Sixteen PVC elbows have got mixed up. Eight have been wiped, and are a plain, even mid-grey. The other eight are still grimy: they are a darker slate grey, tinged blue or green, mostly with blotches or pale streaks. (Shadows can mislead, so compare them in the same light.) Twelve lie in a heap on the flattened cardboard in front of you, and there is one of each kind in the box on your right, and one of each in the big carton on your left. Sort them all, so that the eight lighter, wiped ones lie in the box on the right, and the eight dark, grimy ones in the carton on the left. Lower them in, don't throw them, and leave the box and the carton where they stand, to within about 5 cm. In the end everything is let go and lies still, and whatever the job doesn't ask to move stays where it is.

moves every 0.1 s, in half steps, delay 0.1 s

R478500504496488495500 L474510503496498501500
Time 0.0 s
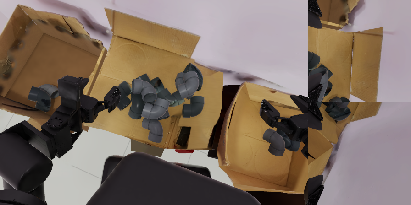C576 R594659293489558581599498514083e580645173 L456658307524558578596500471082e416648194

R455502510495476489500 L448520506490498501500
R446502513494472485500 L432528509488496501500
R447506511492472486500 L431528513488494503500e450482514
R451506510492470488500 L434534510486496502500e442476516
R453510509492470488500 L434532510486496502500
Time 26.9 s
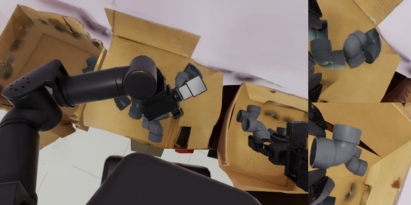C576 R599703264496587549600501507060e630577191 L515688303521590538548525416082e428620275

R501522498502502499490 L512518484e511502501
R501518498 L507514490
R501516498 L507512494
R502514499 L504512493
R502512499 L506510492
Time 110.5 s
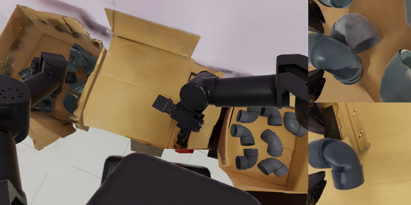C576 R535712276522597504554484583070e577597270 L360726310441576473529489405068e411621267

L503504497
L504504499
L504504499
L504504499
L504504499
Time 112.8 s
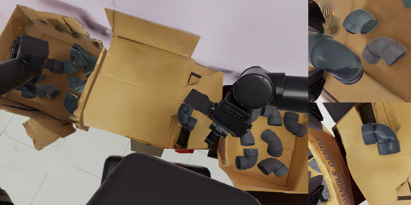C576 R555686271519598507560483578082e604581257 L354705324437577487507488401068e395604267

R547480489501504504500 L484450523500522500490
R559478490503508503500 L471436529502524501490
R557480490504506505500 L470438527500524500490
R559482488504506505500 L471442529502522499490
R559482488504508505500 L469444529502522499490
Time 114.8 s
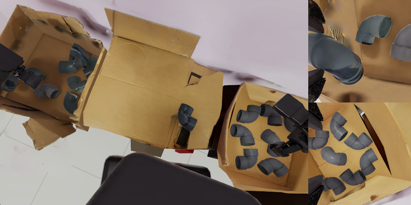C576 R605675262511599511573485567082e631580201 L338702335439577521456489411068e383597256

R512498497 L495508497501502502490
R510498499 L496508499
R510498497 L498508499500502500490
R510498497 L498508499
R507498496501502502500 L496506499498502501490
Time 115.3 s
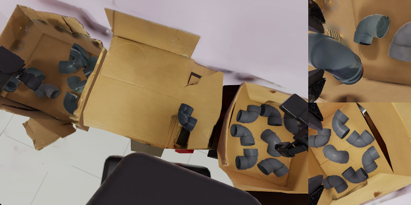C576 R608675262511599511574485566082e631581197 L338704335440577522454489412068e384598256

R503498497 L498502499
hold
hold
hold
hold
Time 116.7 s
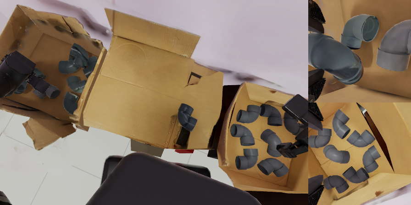C576 R609674261510599511574485565082e630581196 L339716336440577523453489412068e392607262

L501538496
L501528496
L501516498500500500514
L501506498500500500514
L502502499500500500512
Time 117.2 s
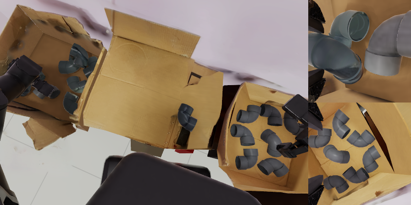C576 R609674261510599511574485565082e630581196 L339725336440577522453488413068e400616264

L502502499499500498507
hold
hold
hold
hold
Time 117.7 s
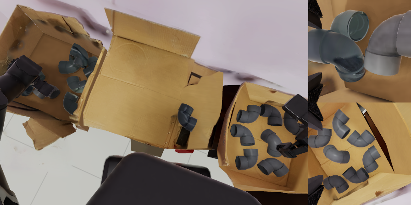C576 R609674261510599511574485565082e630581196 L339725336440577522453488413081e399614263

L517480495
L534456488
L550452486
L558460486
L541482491
L539486491498502494500
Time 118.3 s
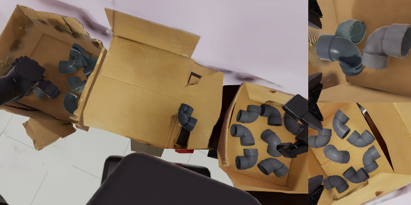C576 R609674261510599511574485565082e630581196 L348717332440577522453488412081e389605260

L551484482498500492500
L566482482499500490493
L569486481497502490493
L566486482497502490494
L567488481497500488500
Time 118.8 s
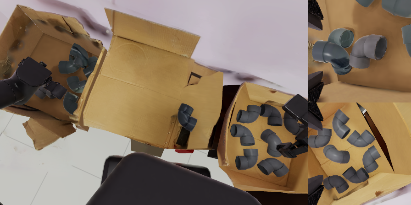C576 R609674261510599511574485565082e630581196 L362713328445581520452490413077e384600257

L567488481497500490500e487498483
L568488483499502490500e489500484
L569494479499502488500
L566492477497500488500
L567490479497500488500
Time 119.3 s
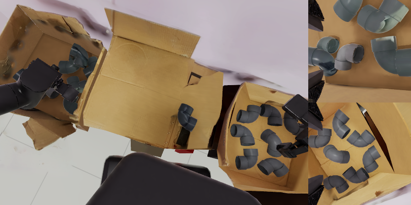C576 R609674261510599511574485565082e630581196 L381710322454587519451493413074e382598253

L567490481497500488500
L567490479497502488500
L567488481497502488500
L567488479497500488500
L567488481497500488500
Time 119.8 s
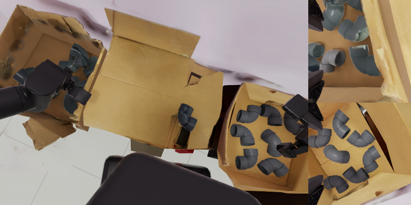C576 R609674261510599511574485565082e630581196 L398708317463592516450495414074e381597253

L569490481497502488500
L569488481497502488500
L569488479497502488500
L569488479497502488500e504514499
L569490479497500488500e504516501
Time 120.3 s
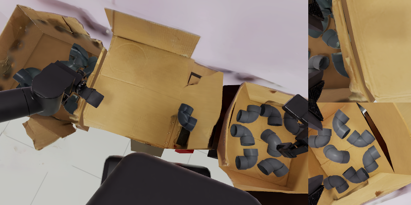C576 R609674261510599511574485565082e630581196 L415704312473595514449498414074e382598254

L571490478497500488500
L570488476497502488500
L571488478496502487500
L568490477496502487500
L569488479497502488500
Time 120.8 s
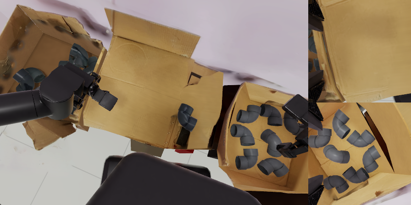C576 R609674261510599511574485565082e630581196 L431702307482598511449500414074e384600255

L568488477497502488500
L569488479497502488500
L568488477497500488500
L570488476496500487500
L570490476496502487500
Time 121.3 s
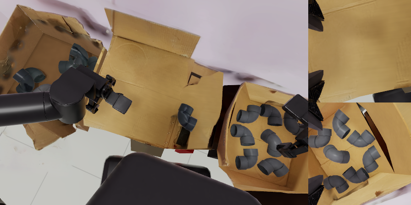C576 R609674261510599511574485565082e630581196 L448698302492599509449504414074e387602259

L569492479497502488500
L570492476497502488500
L570494476497502488500
L570494476495502489500
L570494476495502489500
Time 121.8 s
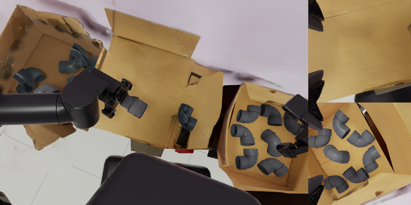C576 R609674261510599511574485565082e630581196 L467696296504600506448507415074e393607263

L571494478497502488500e527530507
L570496476496502487500e528532505
L570498474496500487500
L568498475497500488500
L570498474497502488500
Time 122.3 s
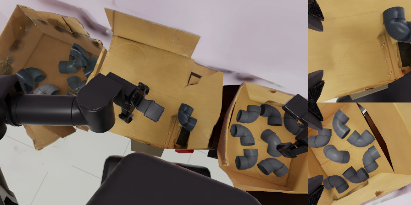C576 R609674261510599511574485565082e630581196 L485695291515599503449510415074e401613266

L570498474497502488500
L568500477495500491500
L568500477495500491500
L568500477497502488500
L566502475497502488500
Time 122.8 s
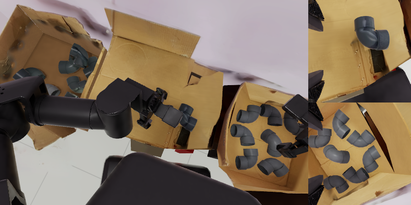C576 R609674261510599511574485565082e630581196 L502694285524597500449513415074e411620268

L566502475495500491500
L568500477495500491500
L542500486498500494500
L534502486499500496500
L540502487498500494500
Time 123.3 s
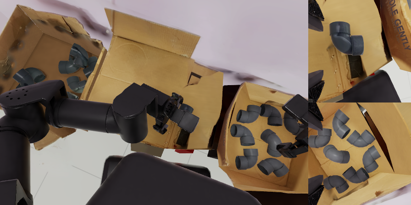C576 R609674261510599511574485565082e630581196 L517694281531595498450514415074e420625268

L543500484498502494500
L522500490
L519500493499500496500
L521502492
L522502490
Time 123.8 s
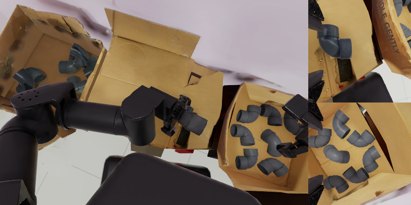C576 R609674261510599511574485565082e630581196 L524694279535594497450516415074e425628268

L518500491499500498500
L513502494
L513502494498500499500
L515502496
L515500494499500496500
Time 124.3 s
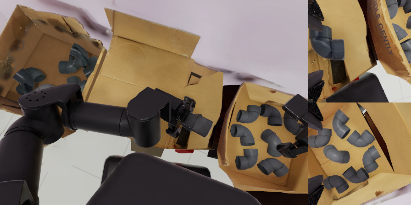C576 R609674261510599511574485565082e630581196 L528694277536593496451516414074e428629268

L509500495
L503500495
hold
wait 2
L510528499
L520554498
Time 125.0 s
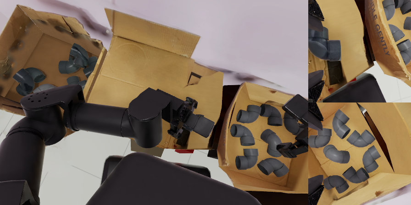C576 R609674261510599511574485565082e630581196 L530695277538593496451516414074e429630267

L521568494497502503500
L523566492
L521556494
L516550491
L513536494500500500493
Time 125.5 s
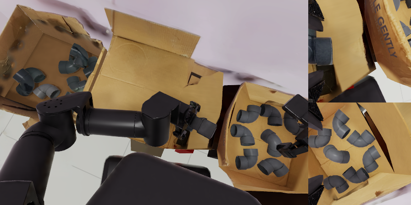C576 R609674261510599511574485565082e630581196 L536709276537593495450515415074e435635264

L507526496500500500493
L506512498500500500460
L502506499501500502460
L501502498500500500460
L499500498500500500460
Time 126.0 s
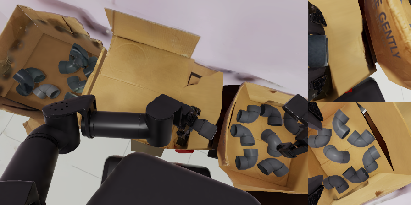C576 R609674261510599511574485565082e630581196 L538714276537593495451515414058e437636262

L499500498500500500460
L499502498500500500460
L494474502
L488446503
L470440519
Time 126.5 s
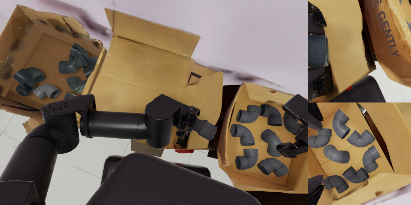C576 R609674261510599511574485565082e630581196 L536711275536593495451514414058e435635263

L452450528500498500490
L436468532499494502490
L440472531501494502490
L438478530501494502490
L438480530498494501490
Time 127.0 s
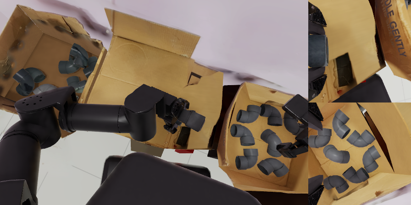C576 R609674261510599511574485565082e630581196 L523701281535593495453513413058e423630265

L438484530498494501490
L438484532501494502490
L438486530501494502490
L436486530498494501490
L436488530498492501490
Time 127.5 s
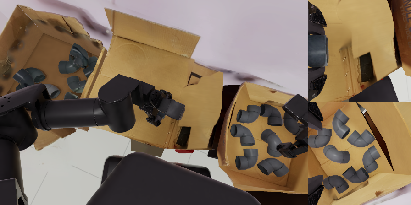C576 R609674261510599511574485565082e630581196 L508698287534594496457512411058e411626264

L436490530499492502490
L437492526499494502490
L435492528501494502490
L433492529499492502490
L435492526499492502490
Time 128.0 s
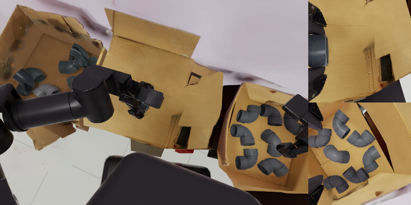C576 R609674261510599511574485565082e630581196 L492696294533594496462509408058e399620260

L436494530499492502490
L433496529499492502490
L431496529499492502490
L431496529499494502490
L434498531499492502490
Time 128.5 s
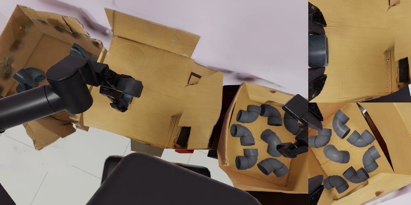C576 R609674261510599511574485565082e630581196 L475695301531595496468507406058e390614255

L433498529499492502490
L433496529499492502490
L431498529499492502490
L431498529499492502490
L431498529499492502490
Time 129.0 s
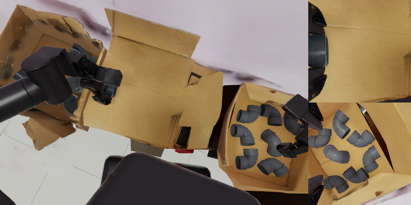C576 R609674261510599511574485565082e630581196 L457695308530595496474504404058e384608251

L434498531501494502490
L434500531501494502490
L434502531499492502490
L432502531499492502490
L434502531499492502490
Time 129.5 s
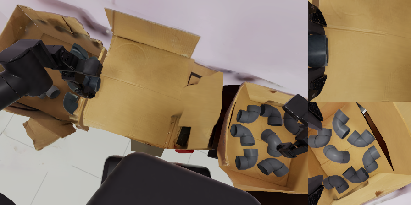C576 R609674261510599511574485565082e630581196 L440696315528596496479502402058e381604248

L431506529499492502490
L436512530501494502490
L437518528499494502490
L463512516
L477522513500496500490
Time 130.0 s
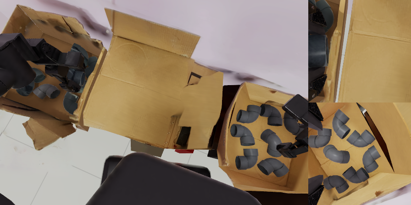C576 R609674261510599511574485565082e630581196 L424699321526596496484500401058e381604249

L478530512
L474534509499496502490
L487518506
L497516503
L495520504
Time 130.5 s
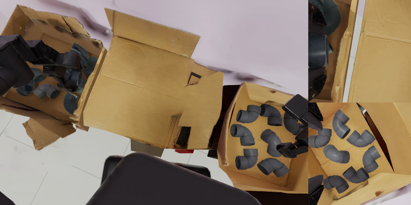C576 R609674261510599511574485565082e630581196 L419705323526597497487500401058e383607250

L494522502500498500490e508520500
L496518501e508518500
L498514501
L497512503500498500490
L497512505
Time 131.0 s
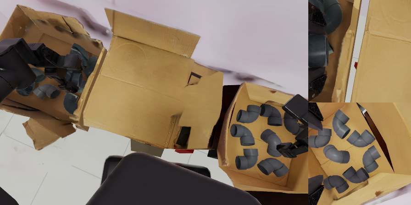C576 R609674261510599511574485565082e630581196 L418710323526597497488500401058e384609250

L497514503
L497510503
L498504501
hold
hold
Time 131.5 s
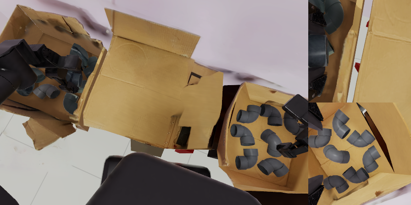C576 R609674261510599511574485565082e630581196 L417712324526597497488500401058e385611251

hold
L507520494
L511542489
L509554487
L502554493
L498544499
L499536498
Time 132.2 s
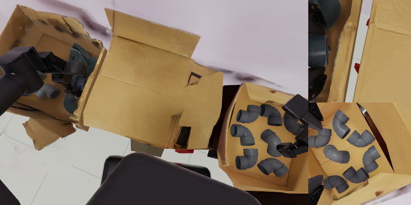C576 R609674261510599511574485565082e630581196 L419722323526597497488500401058e389615252

L500526500
L499520498
L498510501500500500514
L500504500500500500514
L500500500500500500512
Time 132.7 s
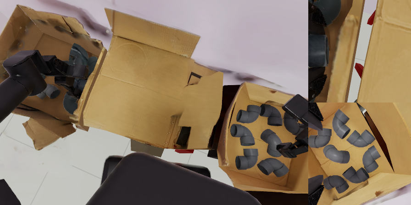C576 R609674261510599511574485565082e630581196 L419727322526597497488500401061e392618253

L500500500500500500506
hold
hold
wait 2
L494474502
L490450501
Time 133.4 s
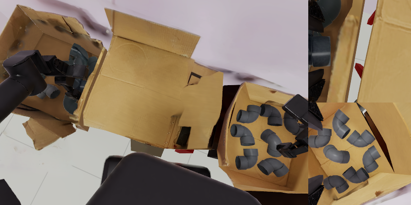C576 R609674261510599511574485565082e630581196 L419727322526597497488500401071e392618253

L471440506501498504500
L456442506
L443464503504496513500
L437484503506494523500
L441500498507496525510
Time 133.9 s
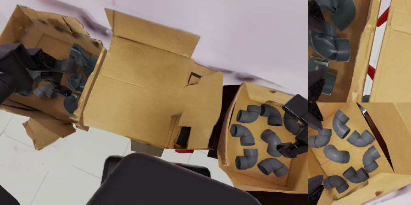C576 R609674261510599511574485565082e630581196 L410716323521598498490500401071e385611250

L439506496507496525510
L436510493506494528510
L438512492506494529506
L440516494506494528500
L440516494506494528500
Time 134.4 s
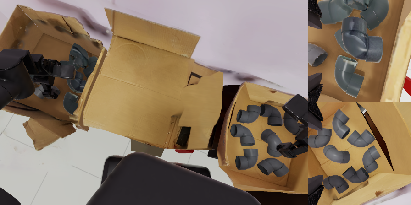C576 R609674261510599511574485565082e630581196 L392717322493600506495505400082e382609247

L465510495502496516500
L474510495501498512500
L464510498504498515500
L461512494502496516500
L480508495501498510500e505514496
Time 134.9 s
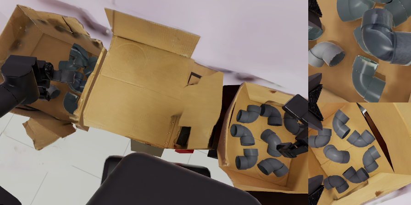C576 R609674261510599511574485565082e630581196 L381720322477597509497509400083e382610247

L485506498502498508500e505512495
L481506497502498506500
L481504497502498506500
L481504499502498506500
L485506498500500506500
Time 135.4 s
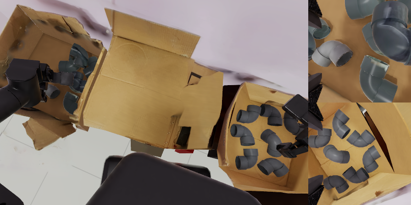C576 R609674261510599511574485565082e630581196 L376721322470595510498510401083e383612246

L485504498500500506500
L487504497502498506500
L487502499
L493502498
L498502499
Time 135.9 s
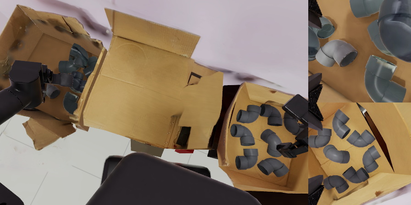C576 R609674261510599511574485565082e630581196 L373722321466593511498511401083e384614247

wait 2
L492528500502498506500
L486554502505498509500
L483568499504498507500
L473566501504498507500
L474556503
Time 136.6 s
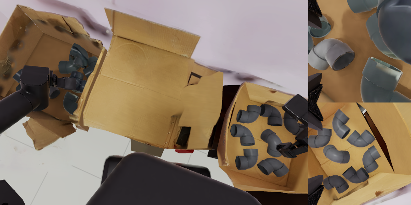C576 R609674261510599511574485565082e630581196 L370732323461591514499514401083e389619249

L480548503
L484532502498498501487
L488522503500498500487
L495510505500500500460
L498502501500500500460
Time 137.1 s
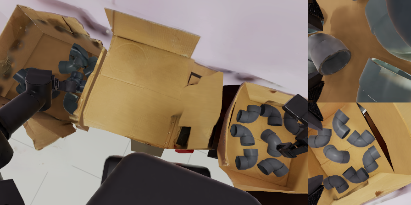C576 R609674261510599511574485565082e630581196 L365741323460591513499514401070e397626252

L501498502500500500460
L499500498500500500460
L499498498500500500460
L498498501500500500460
L502468499
